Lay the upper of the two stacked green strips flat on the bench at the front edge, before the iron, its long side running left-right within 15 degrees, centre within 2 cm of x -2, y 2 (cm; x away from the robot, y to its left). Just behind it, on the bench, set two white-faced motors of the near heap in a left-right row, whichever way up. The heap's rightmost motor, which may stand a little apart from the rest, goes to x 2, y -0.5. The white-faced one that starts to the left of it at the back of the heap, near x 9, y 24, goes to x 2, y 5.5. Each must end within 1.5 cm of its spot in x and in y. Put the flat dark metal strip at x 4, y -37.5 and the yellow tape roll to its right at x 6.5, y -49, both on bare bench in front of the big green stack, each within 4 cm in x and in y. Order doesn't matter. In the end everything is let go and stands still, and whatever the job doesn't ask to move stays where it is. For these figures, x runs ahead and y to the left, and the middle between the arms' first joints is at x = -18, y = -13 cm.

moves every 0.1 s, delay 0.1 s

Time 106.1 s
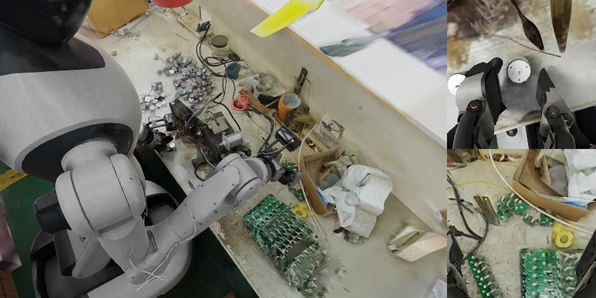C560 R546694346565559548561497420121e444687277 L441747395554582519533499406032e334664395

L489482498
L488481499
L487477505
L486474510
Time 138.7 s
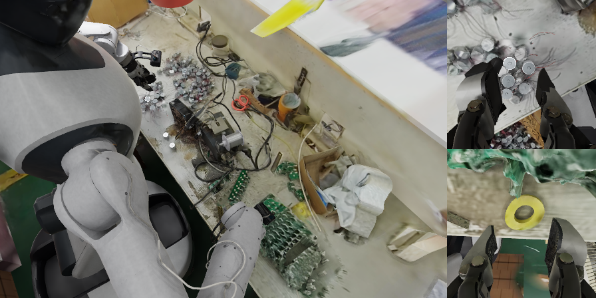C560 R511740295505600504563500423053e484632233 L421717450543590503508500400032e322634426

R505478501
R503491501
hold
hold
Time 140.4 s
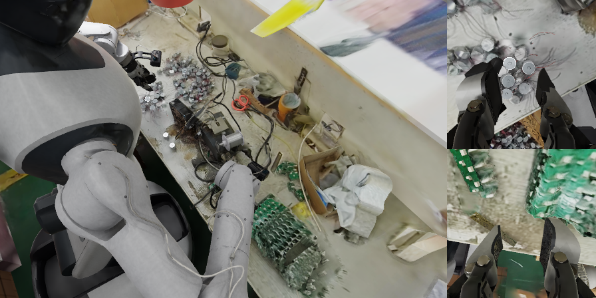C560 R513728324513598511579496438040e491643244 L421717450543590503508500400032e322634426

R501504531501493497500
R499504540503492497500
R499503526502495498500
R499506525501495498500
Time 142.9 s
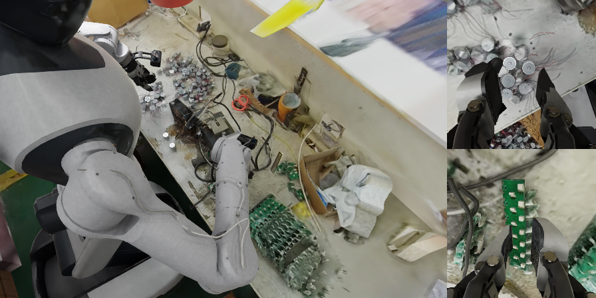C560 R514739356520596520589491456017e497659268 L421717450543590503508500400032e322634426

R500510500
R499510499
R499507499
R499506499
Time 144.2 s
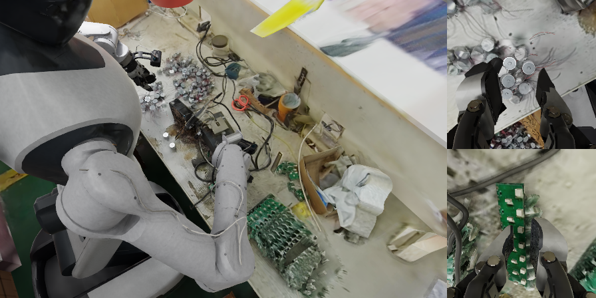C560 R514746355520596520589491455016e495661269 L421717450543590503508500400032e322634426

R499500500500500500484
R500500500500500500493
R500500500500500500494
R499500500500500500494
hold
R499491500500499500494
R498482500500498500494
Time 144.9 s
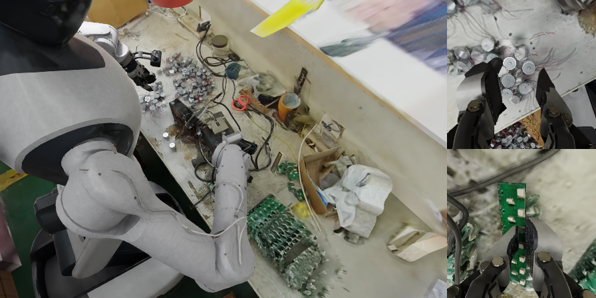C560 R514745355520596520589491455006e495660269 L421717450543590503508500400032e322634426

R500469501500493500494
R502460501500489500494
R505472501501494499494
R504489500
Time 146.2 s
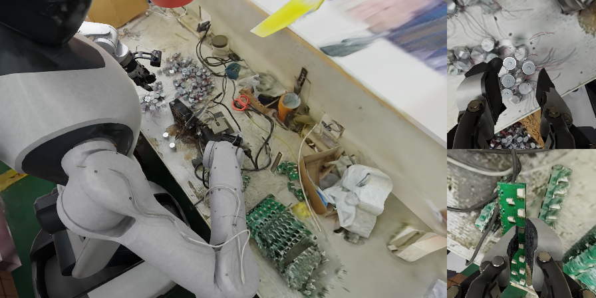C560 R500731352509596525597497477006e496654260 L421717450543590503508500400032e322634426

R463497493501490505494
R463497494501490505494
R464497499500490504494
R463497505500489503494
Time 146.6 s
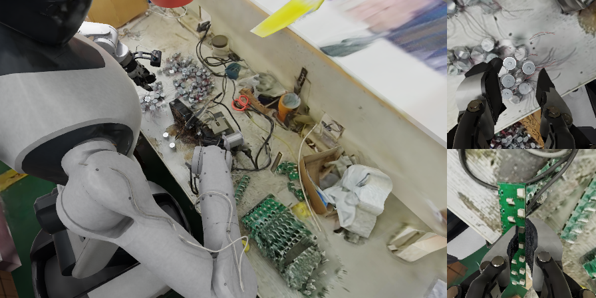C560 R486730349499596527599504490006e495653257 L421717450543590503508500400032e322634426

R462497509501489502494
R463497514501490502494
R465497518500490501494
R467497520500490500494
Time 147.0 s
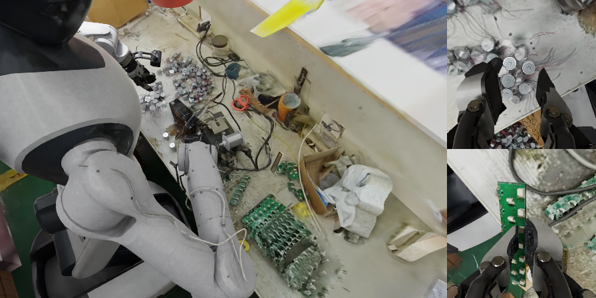C560 R472729353493596526600506505006e495657262 L421717450543590503508500400032e322634426

R467497523501489500494
R469498525501490501494
R471499525500490500494
R472500526500490500494
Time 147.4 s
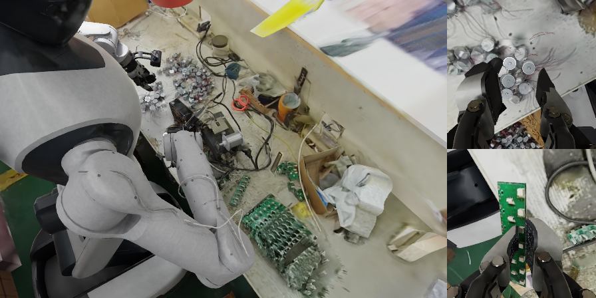C560 R461728360489596525598507517006e495662272 L421717450543590503508500400032e322634426

R472500528501490500494
R474500528501490500494e504501542
R475500529500490500494e505497545
R479501531500490499494
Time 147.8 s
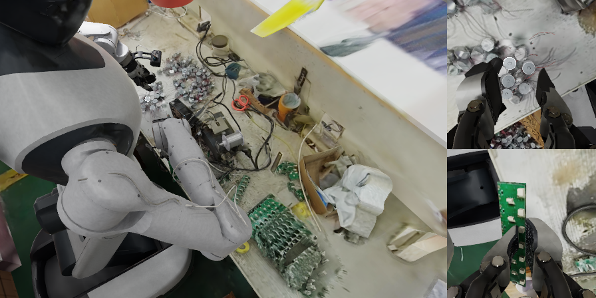C560 R449728371485596523595507532006e495666289 L421717450543590503508500400032e322634426

R478501531500490499494
R478503530500490500494
R478504531501490500494e495494542
R479505531501491500494e494491542
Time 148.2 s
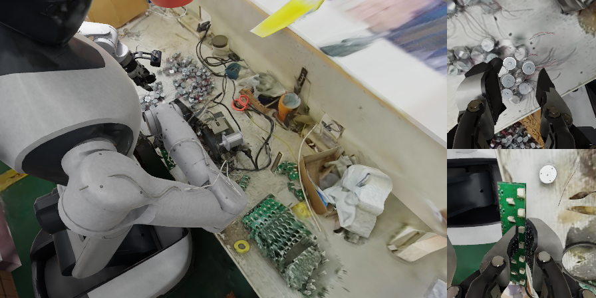C560 R440730383482596521589507544006e493666305 L421717450543590503508500400032e322634426

R482509530500492499494
R482514530500494499494
R482515527500496500494
R488509516
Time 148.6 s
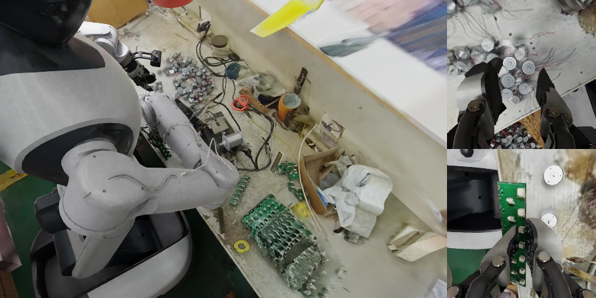C560 R433734395480596519584507553006e489665318 L421717450543590503508500400032e322634426

R492511510500498500494e494496514
R494515509e494497513
R496515508
R496512507500499499494
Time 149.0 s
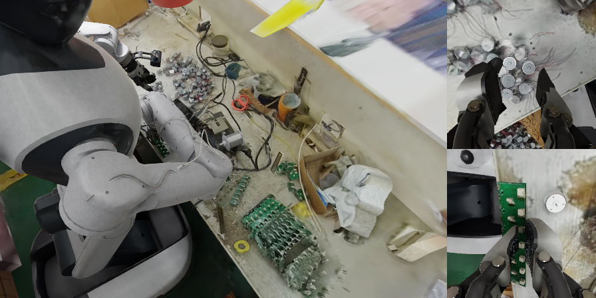C560 R429739399480596519583507555006e485664324 L421717450543590503508500400032e322634426

R496509505
R497507503
R499507501
R499507501
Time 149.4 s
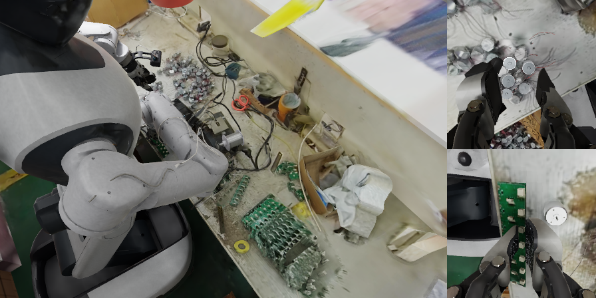C560 R428742401480596519583506556006e482665326 L421717450543590503508500400032e322634426

R500507501
R499507501
R500508500
R499505500
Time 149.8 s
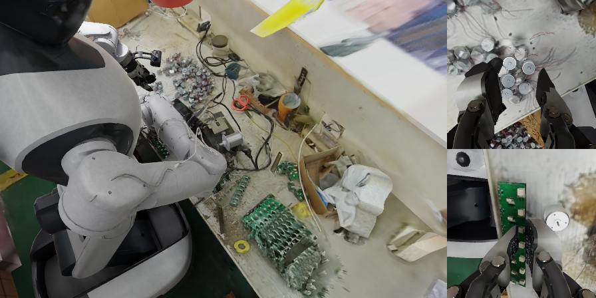C560 R428745401480596519583506555006e481666326 L421717450543590503508500400032e322634426

hold
hold
hold
R500500501500499500514
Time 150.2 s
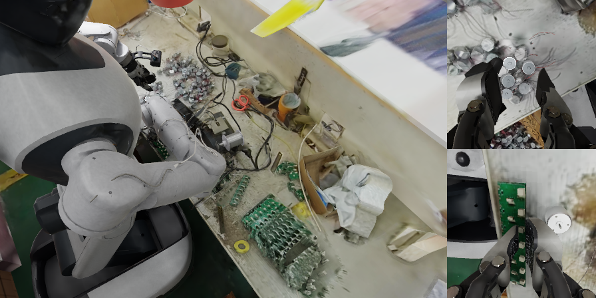C560 R428746401480596519583507556006e481666326 L421717450543590503508500400032e322634426

R500500501500499500511
R500500500500500500508
hold
hold
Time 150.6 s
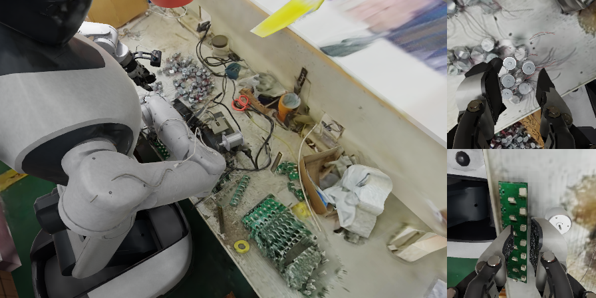C560 R428746401480596518582507556016e481666326 L421717450543590503508500400032e322634426

hold
R500491500
R500483500
R502476499
R504474497
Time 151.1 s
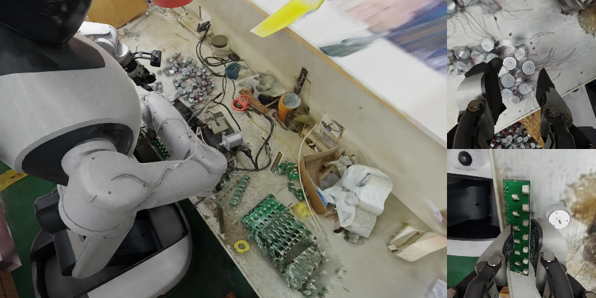C560 R428743401480596518582507556016e482665326 L421717450543590503508500400032e322634426

R505470493
R506467490
R504479494
R503493499
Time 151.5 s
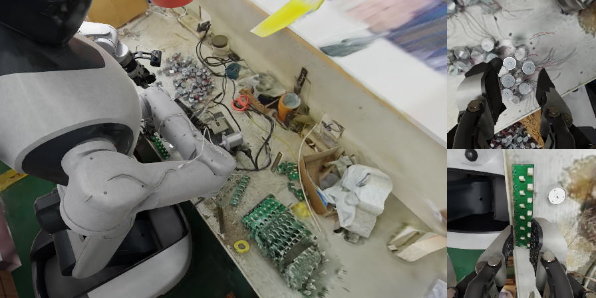C560 R429731398480596518582507556016e487662324 L421717450543590503508500400032e322634426

hold
hold
hold
R509498488500501499514
R516496477501502498514
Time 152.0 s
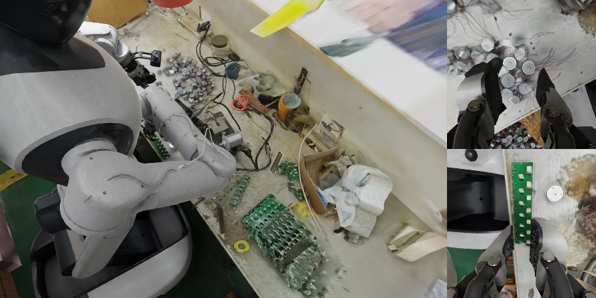C560 R430730397480596519583506556018e488662322 L421717450543590503508500400032e322634426

R521497471501503497509
R522498469501503497500
R522498469501503498500e523487473
R523498469502503498500e522485471
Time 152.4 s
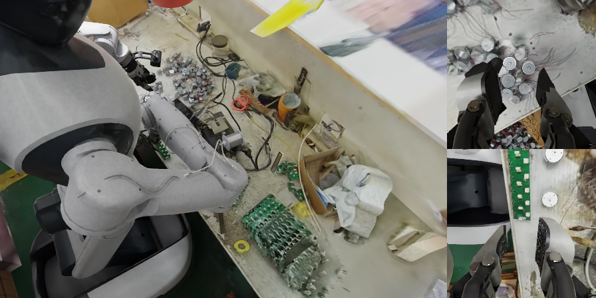C560 R437728386484596521585503553030e495660312 L421717450543590503508500400032e322634426

R525498470502504497500
R524499470501505498500
R523499471502506500500
R525500470503507500500
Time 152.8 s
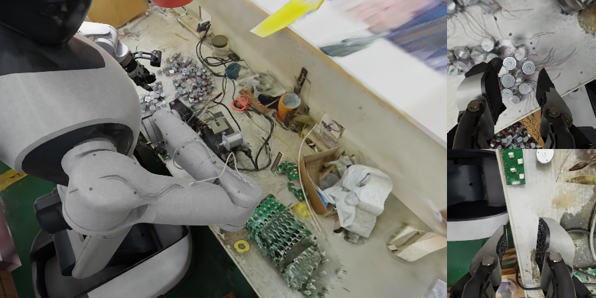C560 R446727375487596525588499547030e502656299 L421717450543590503508500400032e322634426

R525501470502508500500
R525501470502508501500
R526500471502508501500
R526500470502508500500
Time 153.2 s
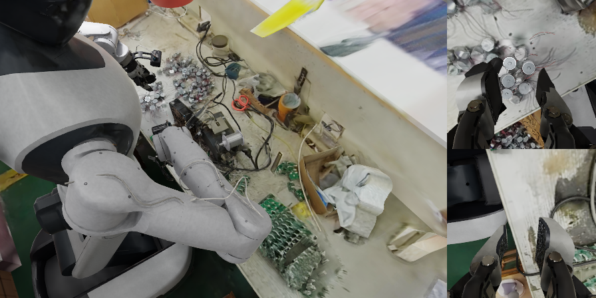C560 R455727364489595530592499538030e505652281 L421717450543590503508500400032e322634426

R526499472503508500500
R527498472502508501500
R528497472502509501500
R529495474502509500500
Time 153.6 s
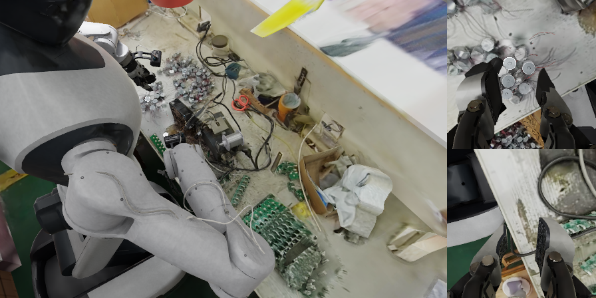C560 R465726353491593535596499528030e503645264 L421717450543590503508500400032e322634426

R529493474502508500500
R529492476503508501500e481481461
R531491477503509500500e479481464
R529491478502509500500
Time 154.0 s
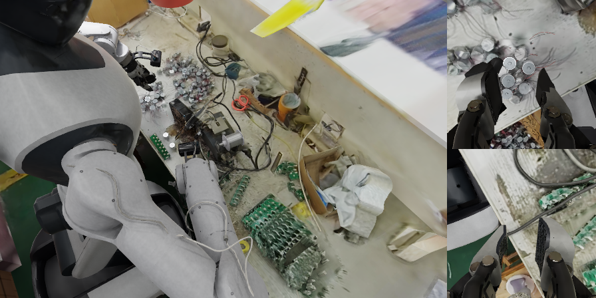C560 R475723345493592539598499519030e498638250 L421717450543590503508500400032e322634426

R524491482501507501500
R520492487501505500500
R517493490502504499500
R513495491501504500500
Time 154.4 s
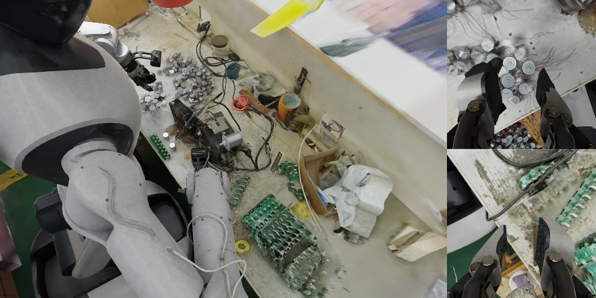C560 R485720338497591542600499509030e492631240 L421717450543590503508500400032e322634426

R511496492501503500500
R510496495501502500500
R509497495500502500500
R508497496501502500500
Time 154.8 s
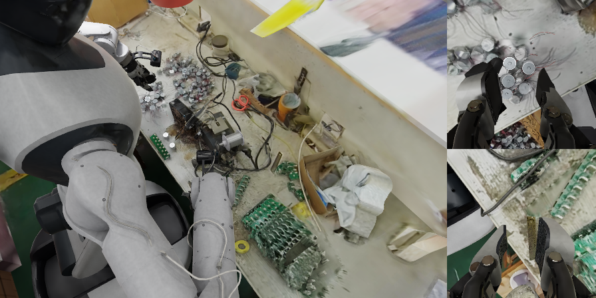C560 R489718335498590543600500505030e489628236 L421717450543590503508500400032e322634426

R507498496
R508498496500502500500
R508498496500503500500
R505499498
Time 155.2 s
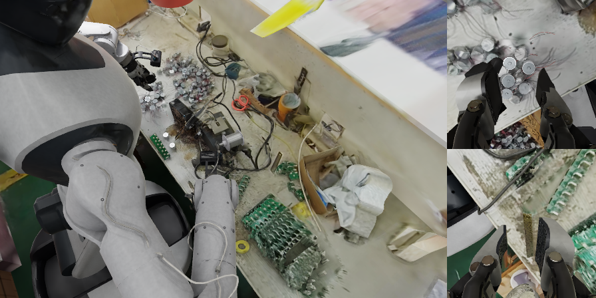C560 R491717334498590544600500503030e488627235 L421717450543590503508500400032e322634426

R503500499
hold
hold
hold
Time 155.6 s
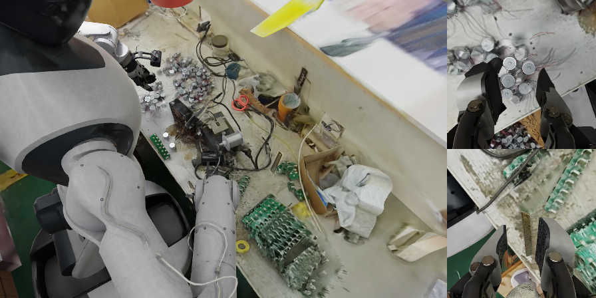C560 R491717333499590544600500502030e487627235 L421717450543590503508500400032e322634426

hold
hold
hold
hold
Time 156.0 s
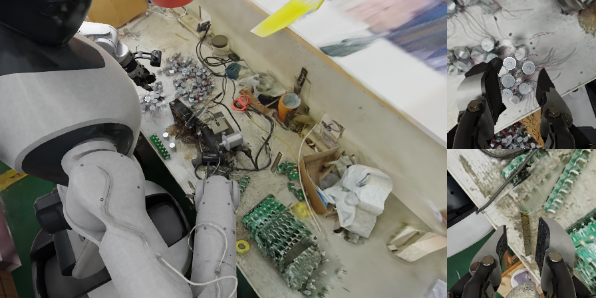C560 R492717333499590544600500502030e487627235 L421717450543590503508500400032e322634426

hold
hold
hold
hold
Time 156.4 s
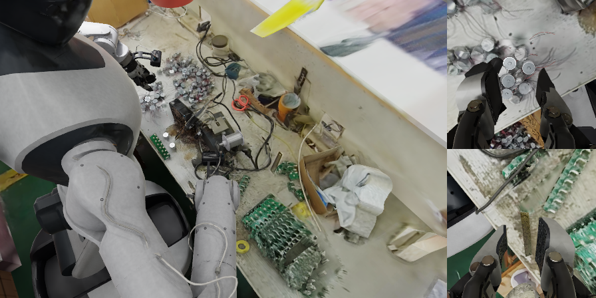C560 R492717333499590544600500502030e487627235 L421717450543590503508500400032e322634426

hold
hold
hold
hold
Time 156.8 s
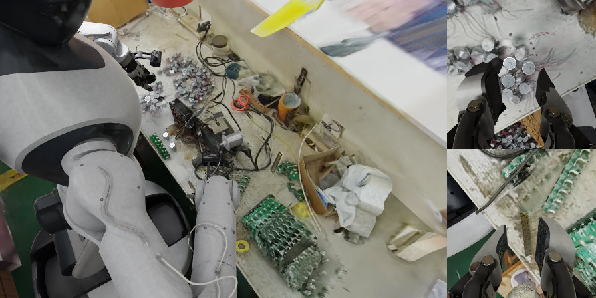C560 R492717333499590544600500502030e487627235 L421717450543590503508500400032e322634426

done
